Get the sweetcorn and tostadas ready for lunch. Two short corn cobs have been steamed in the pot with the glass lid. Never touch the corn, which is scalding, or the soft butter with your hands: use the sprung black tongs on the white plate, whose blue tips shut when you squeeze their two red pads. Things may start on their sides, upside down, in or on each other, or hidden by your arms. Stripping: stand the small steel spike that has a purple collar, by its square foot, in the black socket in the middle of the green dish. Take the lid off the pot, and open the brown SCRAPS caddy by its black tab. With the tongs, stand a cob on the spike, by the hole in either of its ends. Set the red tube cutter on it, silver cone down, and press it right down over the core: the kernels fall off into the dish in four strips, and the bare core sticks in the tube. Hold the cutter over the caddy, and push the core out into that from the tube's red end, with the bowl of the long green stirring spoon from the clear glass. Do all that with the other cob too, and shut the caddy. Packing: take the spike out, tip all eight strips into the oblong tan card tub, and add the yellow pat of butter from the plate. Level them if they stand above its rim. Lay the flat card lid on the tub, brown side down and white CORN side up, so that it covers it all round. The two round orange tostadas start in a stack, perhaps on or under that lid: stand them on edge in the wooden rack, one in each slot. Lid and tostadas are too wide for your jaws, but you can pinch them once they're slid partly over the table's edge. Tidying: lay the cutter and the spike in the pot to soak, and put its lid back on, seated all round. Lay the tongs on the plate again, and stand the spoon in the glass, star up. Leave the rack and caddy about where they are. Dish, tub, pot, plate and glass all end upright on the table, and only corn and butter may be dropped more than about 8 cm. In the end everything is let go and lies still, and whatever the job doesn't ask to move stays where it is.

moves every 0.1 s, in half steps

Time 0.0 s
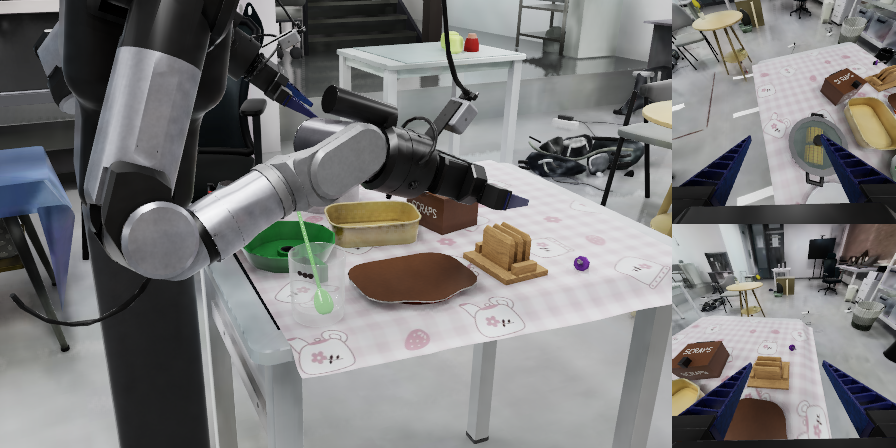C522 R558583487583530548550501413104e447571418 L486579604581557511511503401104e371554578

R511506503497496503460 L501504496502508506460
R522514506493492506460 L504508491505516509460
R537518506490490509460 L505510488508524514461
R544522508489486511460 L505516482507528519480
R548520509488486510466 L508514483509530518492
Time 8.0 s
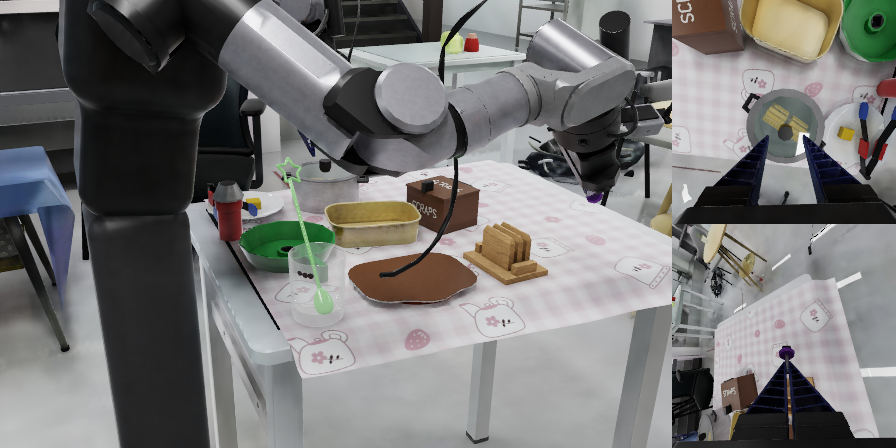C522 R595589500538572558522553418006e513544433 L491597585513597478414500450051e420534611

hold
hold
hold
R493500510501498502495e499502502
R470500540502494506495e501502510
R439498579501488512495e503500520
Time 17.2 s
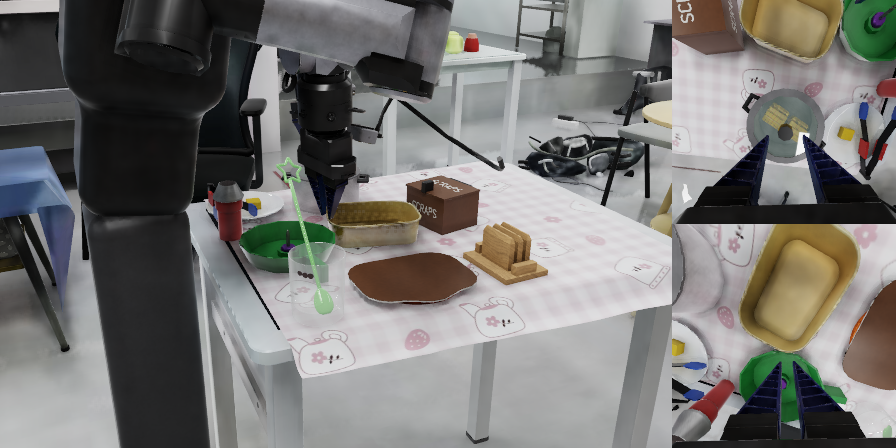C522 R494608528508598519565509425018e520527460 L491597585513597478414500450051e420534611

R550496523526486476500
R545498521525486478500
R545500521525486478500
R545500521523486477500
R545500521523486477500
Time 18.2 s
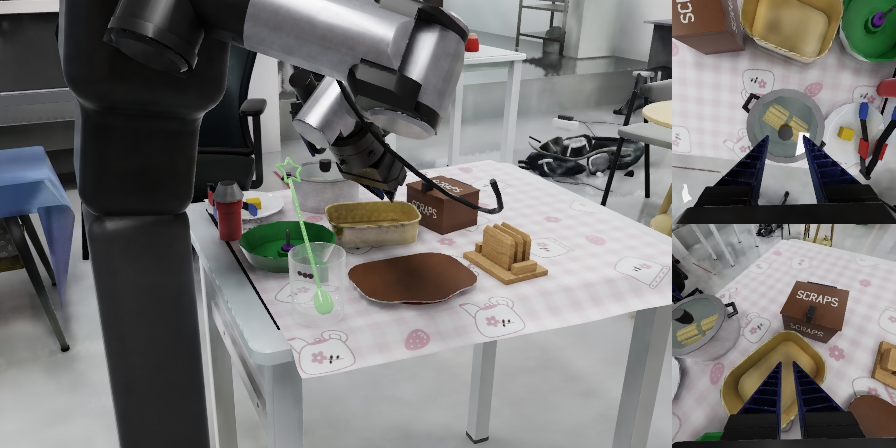C522 R521605542535566566586506449018e519532440 L491597585513597478414500450051e420534611

R537504513518490484500
R531506508513494488500
R518504503506498492500
R514500504507498494500
R517496510510496493500
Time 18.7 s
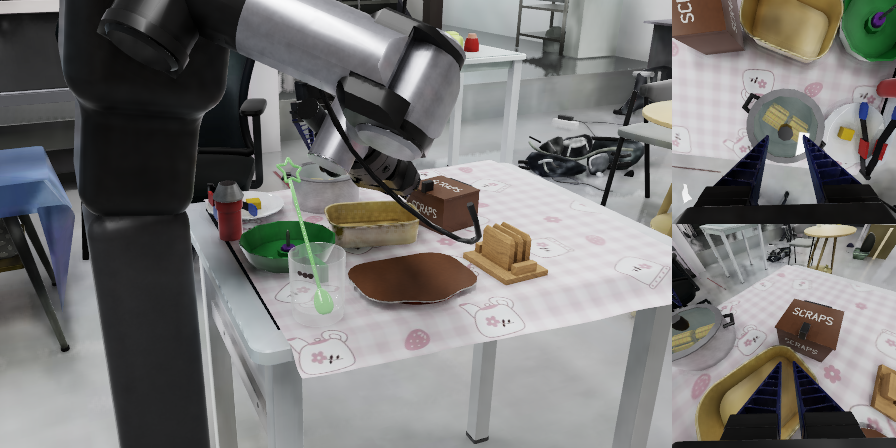C522 R527605545537555575589503454018e517536435 L491597585513597478414500450051e420534611

R518500505509496493500
R518500503507498494500
R516500504507498494500
R514500504507498494500
R514500504507498494500
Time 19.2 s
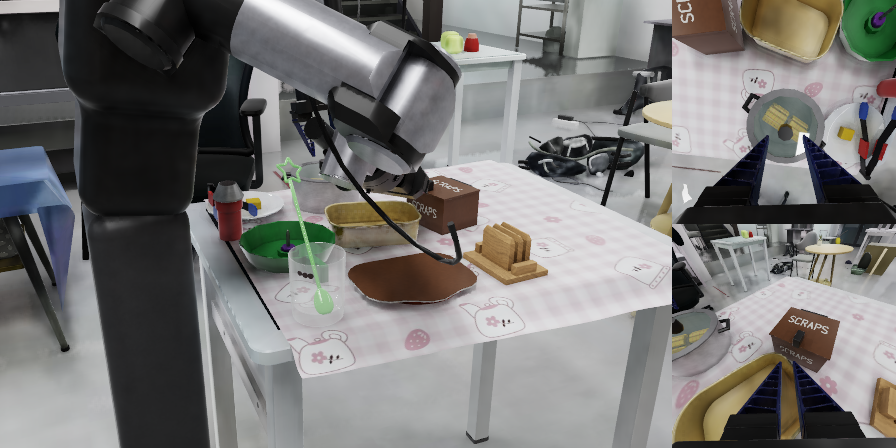C522 R531605546538548579590500456018e515539433 L491597585513597478414500450051e420534611

R507500504
hold
hold
hold
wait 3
R513510509500500500481
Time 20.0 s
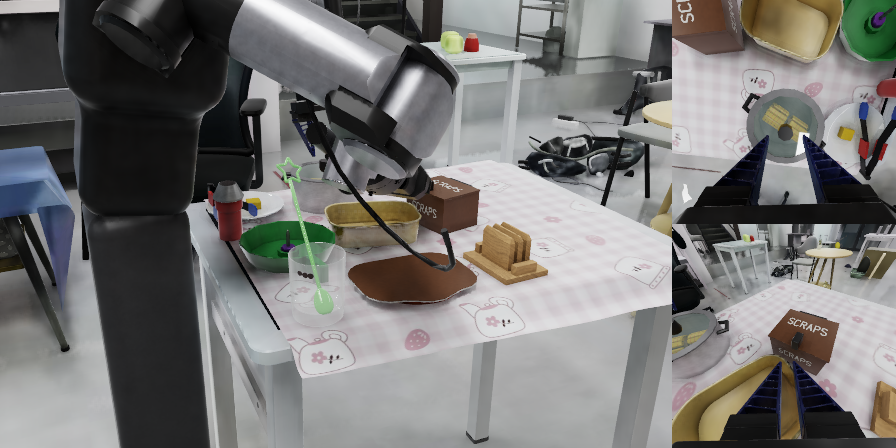C522 R532606547538547580590500457012e514541433 L491597585513597478414500450051e420534611

R528520517500502500481
R529512515499502498494
R522500511
R512486507
R507480504
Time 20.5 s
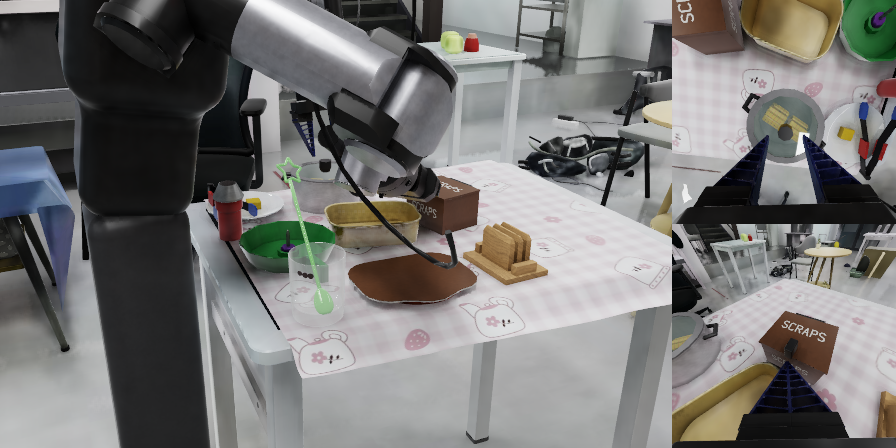C522 R536607550539547579590500456000e515540436 L491597585513597478414500450051e420534611

R507466504496500501500
R510458506494500502500
R516446512494500502500
R520448513490500503500
R528444517490498501500
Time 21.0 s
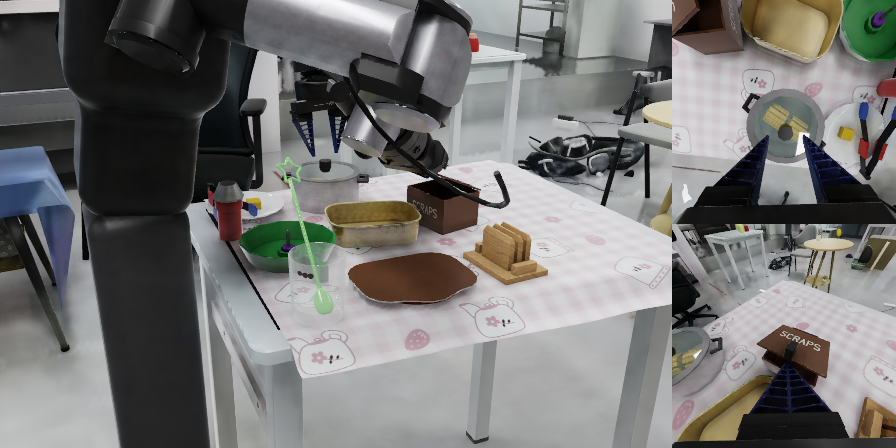C522 R539598551537553576589501455000e520529439 L491597585513597478414500450051e420534611

R530446519490498503500
R537454521490500503500
R542458524490500501500
R545466527490500501500
R548470530490500501500
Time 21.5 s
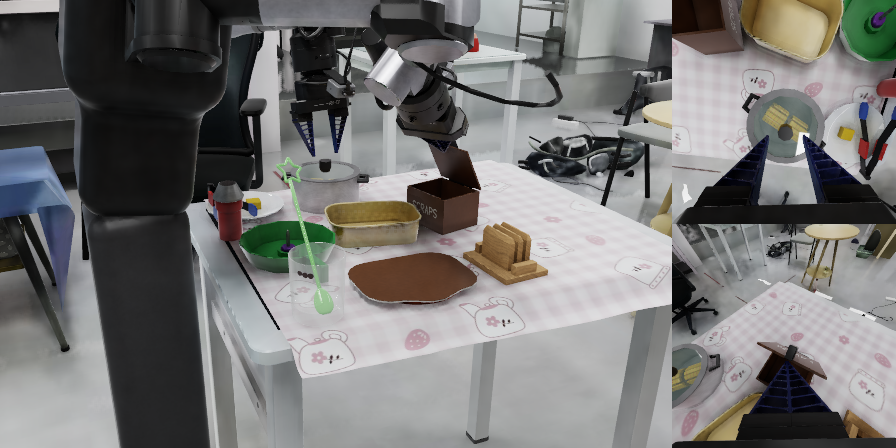C522 R548587558534562571590501456000e524511450 L491597585513597478414500450051e420534611

R550478530490500503500
R552482529490500503500
R538488516494502500500
R520492505
R503502497
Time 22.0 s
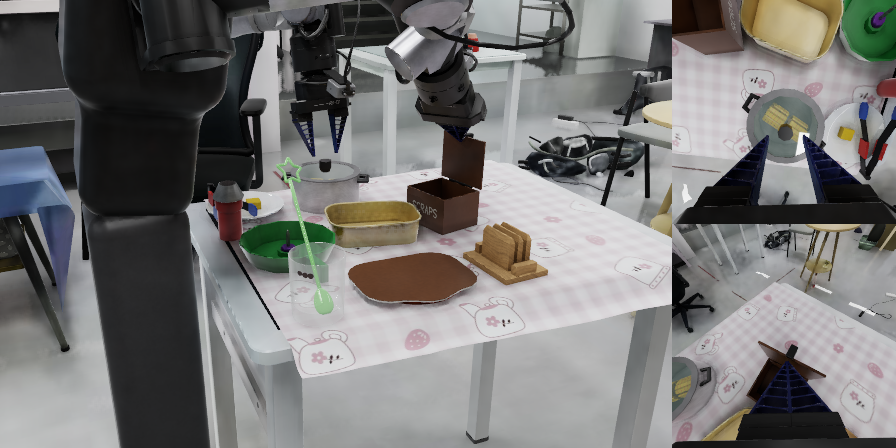C522 R556584563533566568590501456000e522503459 L491597585513597478414500450051e420534611

R493488491
R484474486
R475454484
R467446480
R480464489e502486477
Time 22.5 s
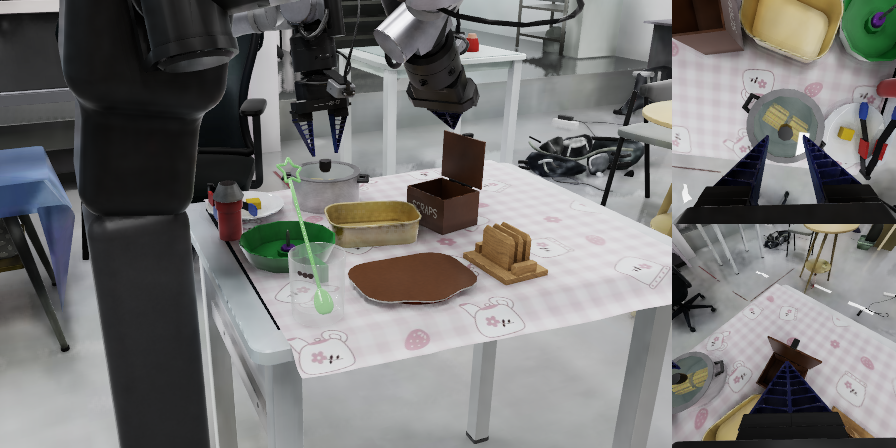C522 R551576559533566567589500455000e523498454 L491597585513597478414500450051e420534611

R491486498
hold
hold
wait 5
L500510500
L500518500
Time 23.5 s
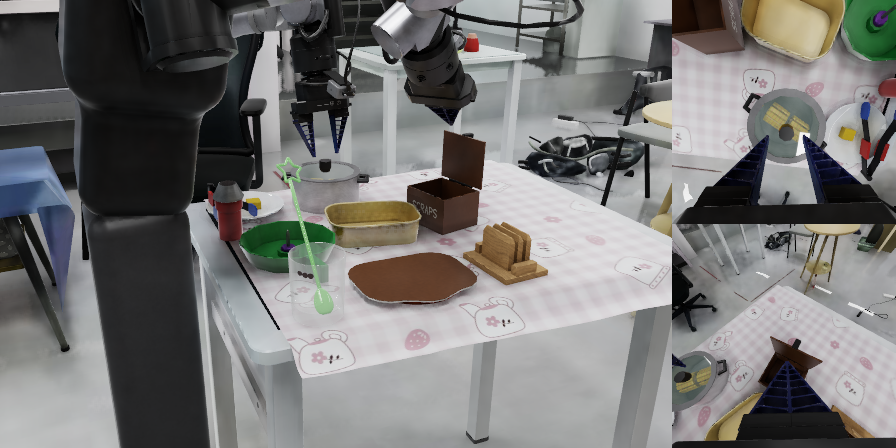C522 R550575559533566567590500456000e523498453 L491598585514597478414501450051e420534611

L499522498
L499520498
L499516498
L498514499
L498512501
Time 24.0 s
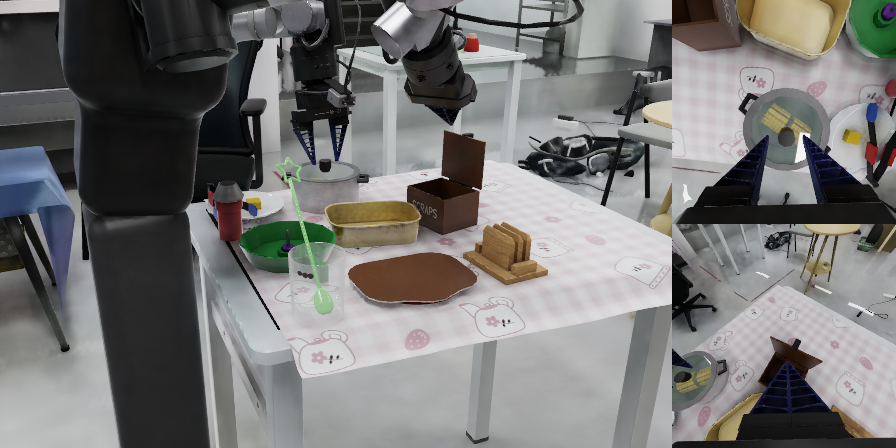C522 R550575559533566567590500456000e523498453 L491602585513597478414501450051e420536610

L498512501
L499512498
L499510498
L499506498
hold
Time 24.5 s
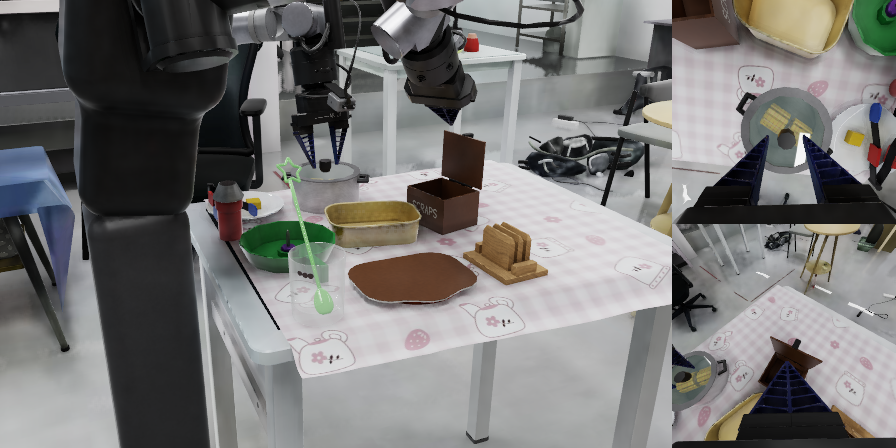C522 R550575559533566567590500455000e523498453 L491604585513597478414500450051e420537610

hold
hold
L499502498498500501460
L500502500498500501460
L500500500500500500464
L500500500500500500476
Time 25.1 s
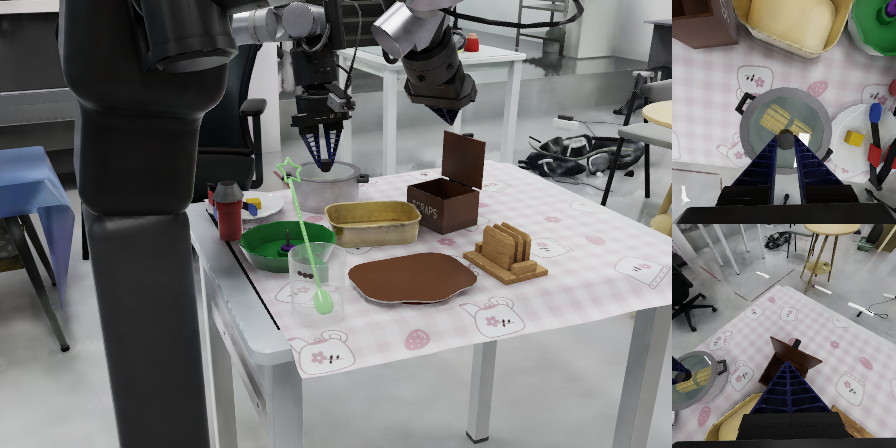C522 R550575559533566567590500456000e523498453 L491604585513597477414500450025e420537610

L499500498500500500476
L499500498500500500476
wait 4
L500474500
L500450500
L505460503
L505486503
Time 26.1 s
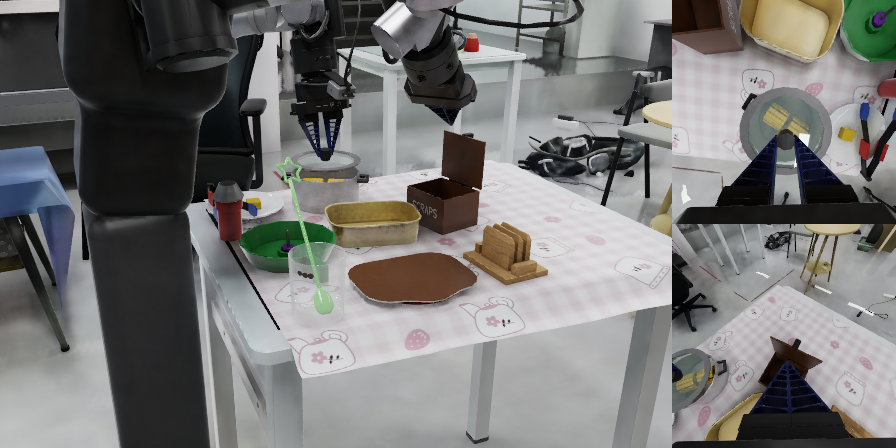C522 R550575559533566567590500455000e523498453 L491598585513597477414500450025e421535611

hold
hold
L510498506499496498490e504502499
L538496518502486493490e515510494
L574496535503472489490e532520487
L601494549500460485490e548526478
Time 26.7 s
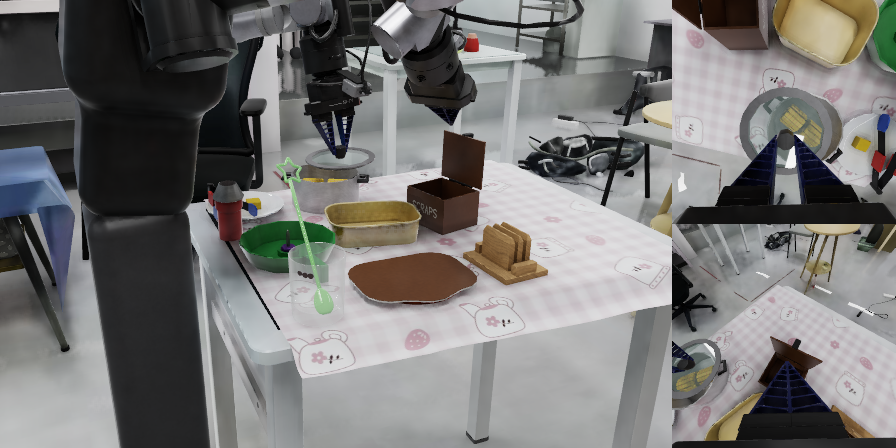C522 R550575559533566567590500455000e523498453 L502598590521596481422505438025e426538609

L616494557500450485490e558530471
L618498558498444486490e569530464
L612506552495442489490e575528456
L597520541493440496490e579524449
L581530523490444501490e579518442
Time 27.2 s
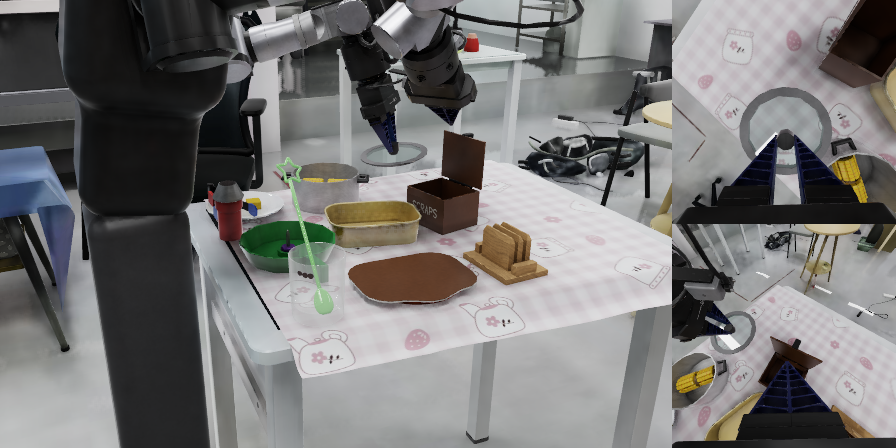C522 R550575559533566567590500456000e523498453 L529601603535593495465508407025e444545598

L564538505491450505490e574510440
L547544489492456508490e568504439
L530544475493464510490e558500442
L519540470493472512490e549496451
L511530472496482509490e537494461
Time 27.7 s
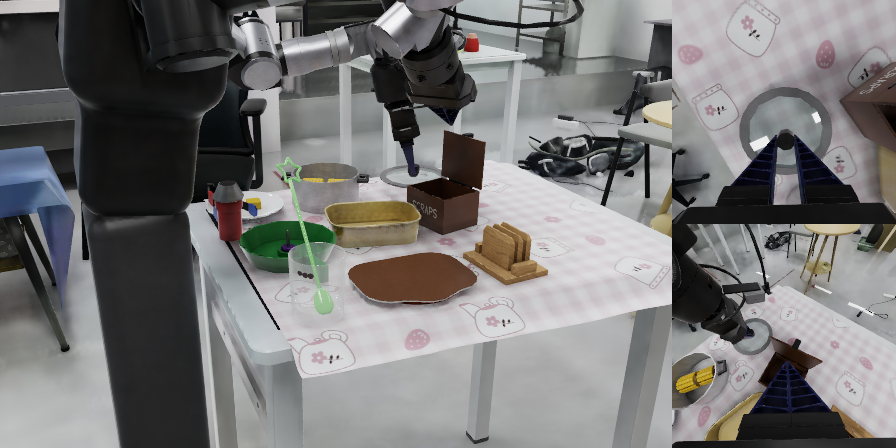C522 R550575559533566567590500455000e523498453 L538612599528596501498501400025e459546584

L505516482498490507490e521496478
L502506493e508496492
hold
hold
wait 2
L502508499
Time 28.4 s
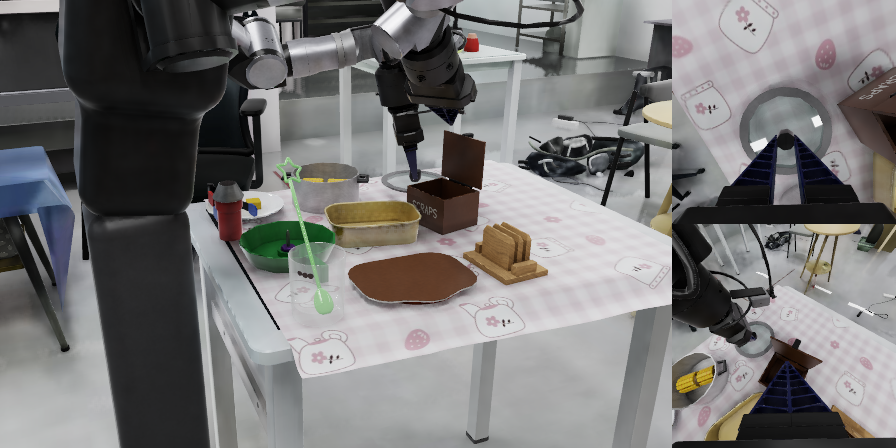C522 R550575559533566567590500455000e523498453 L539614597525597500501500400025e461545581

L500514500
L498516501
L498514501
L498512501
L498512501
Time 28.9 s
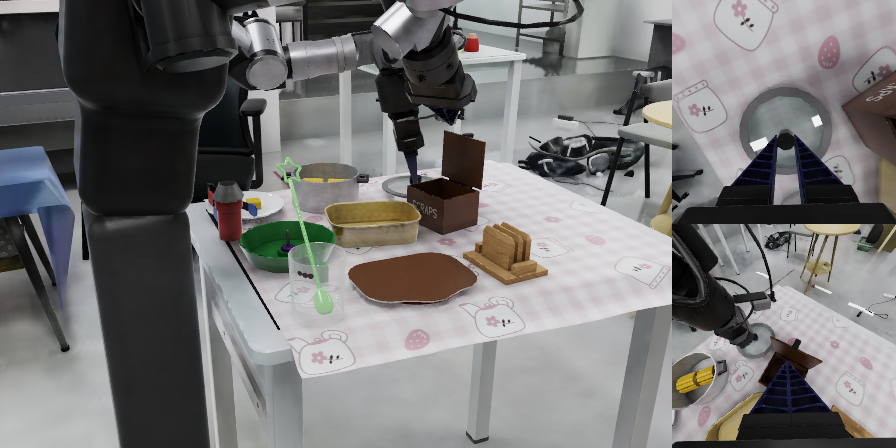C522 R550575559533566567590500455000e523498453 L539617597526597500501500400025e462546580

L498512501
L498512499
L498508501
L498504501
hold
